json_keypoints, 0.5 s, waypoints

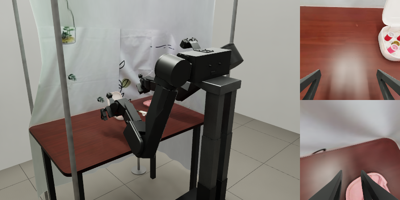R 686 -176 79, 63 -28 -73, -32 -94 8, 31. L 465 245 85, 77 0 -64, 0 -100 0, 97. Camera -768 982 699, 72 -61 -34, -65 -76 0
{"right": {"points": [610.9, -143.4, 166.5, 694.2, -152.3, 76.8, 677.8, -200.5, 81.0]}, "left": {"points": [372.9, 245.3, 162.0, 464.5, 186.3, 84.7, 465.0, 303.6, 84.8]}}

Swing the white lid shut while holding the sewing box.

{"right": {"points": [636.6, -134.9, 167.2, 722.9, -106.1, 84.7, 731.3, -157.4, 92.2]}, "left": {"points": [372.9, 245.2, 161.8, 464.4, 184.8, 84.4, 464.9, 304.8, 84.5]}}
